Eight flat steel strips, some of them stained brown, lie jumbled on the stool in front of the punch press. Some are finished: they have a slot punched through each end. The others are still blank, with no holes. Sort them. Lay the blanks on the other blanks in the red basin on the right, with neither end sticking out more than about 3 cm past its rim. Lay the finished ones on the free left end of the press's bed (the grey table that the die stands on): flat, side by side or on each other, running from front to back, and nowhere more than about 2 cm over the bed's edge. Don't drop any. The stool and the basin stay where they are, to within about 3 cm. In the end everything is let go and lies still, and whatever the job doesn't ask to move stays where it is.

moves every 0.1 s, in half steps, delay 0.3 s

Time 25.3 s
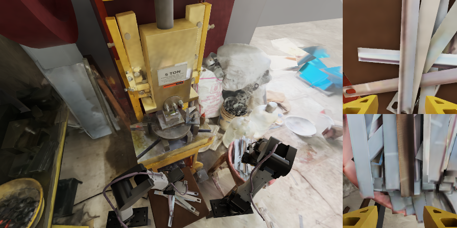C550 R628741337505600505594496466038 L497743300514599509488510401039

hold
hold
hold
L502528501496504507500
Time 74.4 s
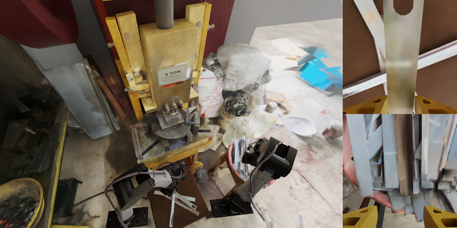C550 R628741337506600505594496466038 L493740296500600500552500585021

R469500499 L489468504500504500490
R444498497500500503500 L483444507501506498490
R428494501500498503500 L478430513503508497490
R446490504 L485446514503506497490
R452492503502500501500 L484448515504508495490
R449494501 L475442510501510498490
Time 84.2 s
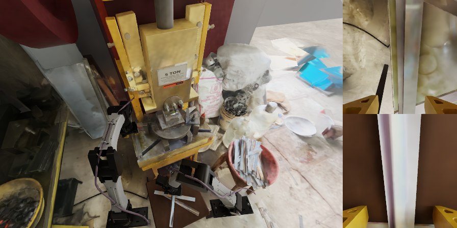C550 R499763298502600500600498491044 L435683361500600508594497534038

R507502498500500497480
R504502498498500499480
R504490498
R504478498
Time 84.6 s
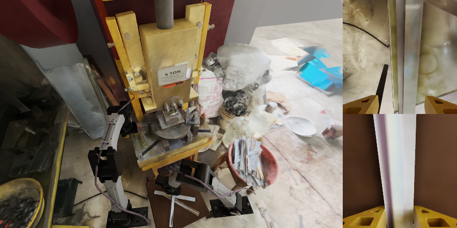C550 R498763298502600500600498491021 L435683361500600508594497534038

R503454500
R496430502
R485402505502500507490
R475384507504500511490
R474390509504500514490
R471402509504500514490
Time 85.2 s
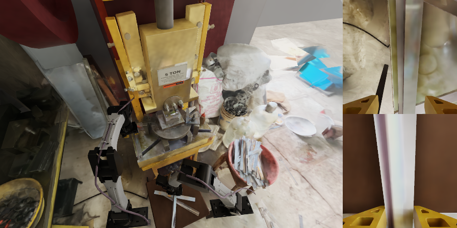C550 R502761296508600498599492491021 L435683361500600508594497534038

R474432509504500514490
R475454507504500511490
R479468506502500510490
R482472505502500510490
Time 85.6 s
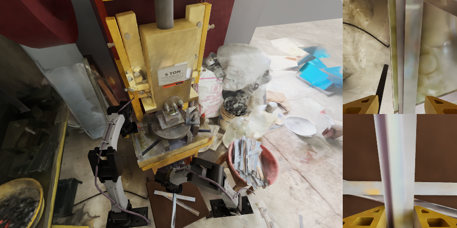C550 R501747297508600498599492491021 L435683361500600508594497534038

R482472505504500511490
R482472505502500510490
R486476504502500507490
R490486502
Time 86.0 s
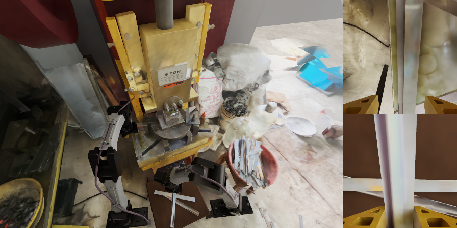C550 R501744297506600499599493491021 L435683361500600508594497534038

R494494500
R497496500
R497496500
R497498500
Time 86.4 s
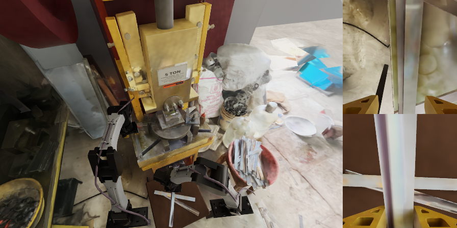C550 R499741298503600500600497491021 L435683361500600508594497534038

hold
hold
hold
R513500509
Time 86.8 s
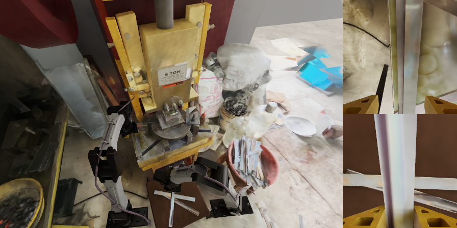C550 R498741298503600500600497491021 L435683361500600508594497534038

R528500519
R555500532500502497490
R581506541498506493490
R594510545497506492490
R594510545497504495490
R588510539497502495490
R588510537497502495490
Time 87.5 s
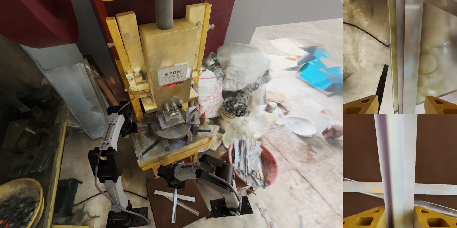C550 R505739302503600500599497489021 L435683361500600508594497534038

R590510534497502495490
R591510532495502496490
R593510531495502496490
R593510531495502496490
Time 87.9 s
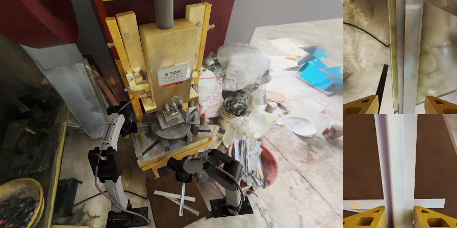C550 R517739310504600499599496485021 L435683361500600508594497534038

R590510525495502496490
R591510524494502498490
R592512522
R589512520496500499490
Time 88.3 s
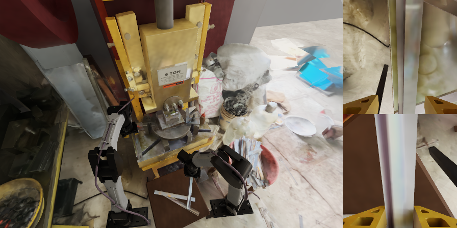C550 R530738317504600498598495481021 L435683361500600508594497534038

R588512518496500499490
R589512517
R587512515496498499490
R589514514496498499490
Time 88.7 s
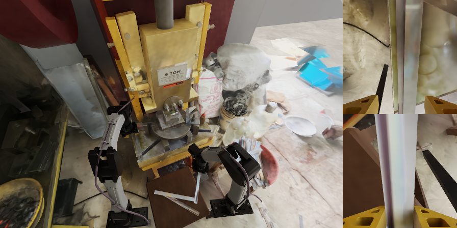C550 R543738324504600497597496476021 L435683361500600508594497534038

R589514514496498499490
R584514513496498499490
R584516513494498500490
R585516518
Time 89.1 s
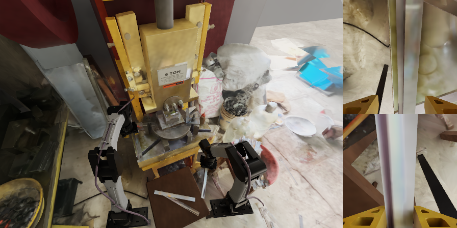C550 R556738330503600497596497473021 L435683361500600508594497534038

R582516521497496500490
R579520522494496500490
R581524520494496500490
R579524519494496500490
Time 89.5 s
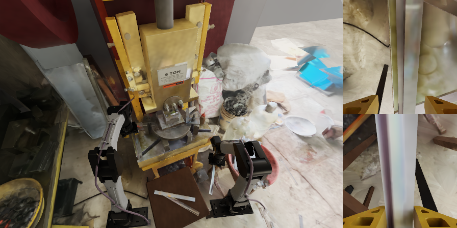C550 R570738334502600498595498470021 L435683361500600508594497534038

R579524516493496502490
R579524519493496502490
R578526517493498502490
R576528513493498502490
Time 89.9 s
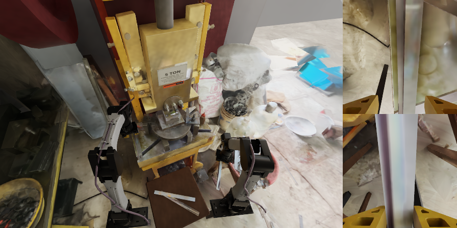C550 R583738340502600500595498469021 L435683361500600508594497534038

R577530512492498503490
R575532512492496503490
R576532513493496502490
R576534513492496503490
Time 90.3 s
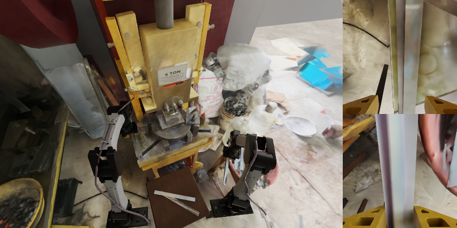C550 R596739347502600501595499468021 L435683361500600508594497534038

R575534512492498503490
R575538512492498503490
R575540512493498502490
R573542511493498502490
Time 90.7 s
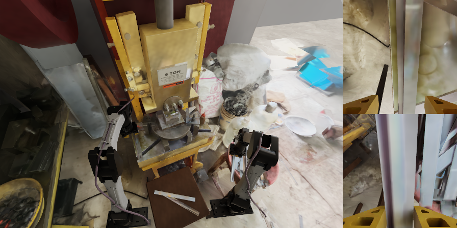C550 R610740352502600501595498468021 L435683361500600508594497534038

R574544509492498503490
R576546510492498503490
R574548509493500505490
R573554508493500505490
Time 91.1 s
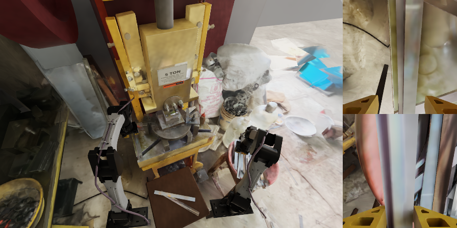C550 R622742358503600502595498468021 L435683361500600508594497534038

R573558508493500505490
R560558504493498505490
R551560499493498505490
R547562498493498505490
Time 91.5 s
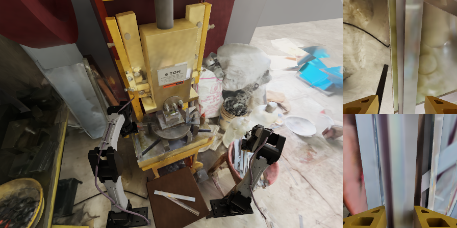C550 R635745364503600502595498467021 L435683361500600508594497534038

R539564495493500505490
R532566488492500506490
R519564482492502506490
R511560481493502505490
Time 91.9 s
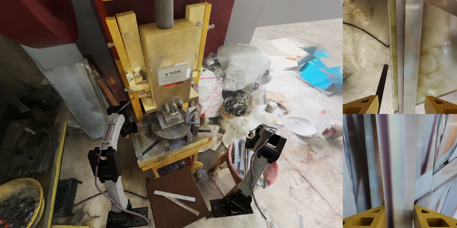C550 R645749368504600503595497469021 L435683361500600508594497534038

R504556477492502506490
R503554479492502506490
R503548479493502505519
R500544476493502505518
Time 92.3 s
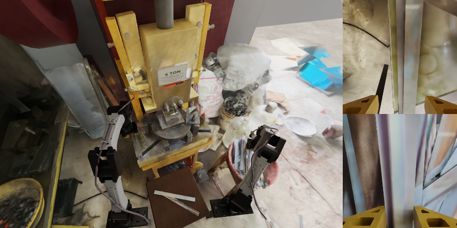C550 R648753369503600502595498469021 L435683361500600508594497534038

R500542476493502505514
R500542476493502505500
R500542476493502505500
R500542476493502505500
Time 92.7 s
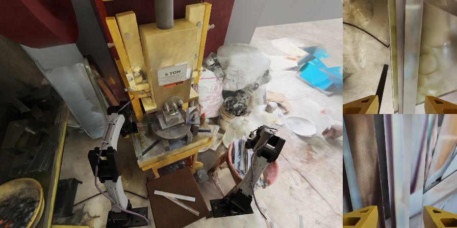C550 R648754369503600502595498469038 L435683361500600508594497534038

R493526475493500505500
R486502477495498503500
R467480474496492502500
R451462471499486502500
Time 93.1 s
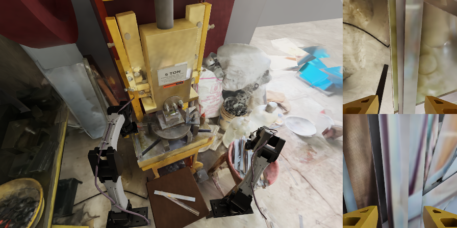C550 R649756367502600501595498469038 L435683361500600508594497534038

R440442474501480498500
R433436479505474497500
R437442487505474497500
R428450485504472498500
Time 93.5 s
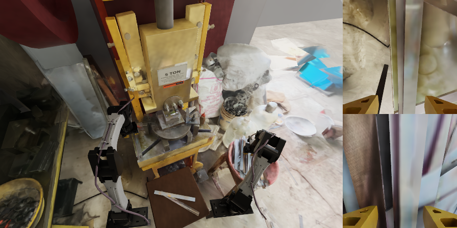C550 R644758360499600496596500471038 L435683361500600508594497534038

R425456480503472497500
R419456474503472497500
R416456474504470498500
R417458473504470498500
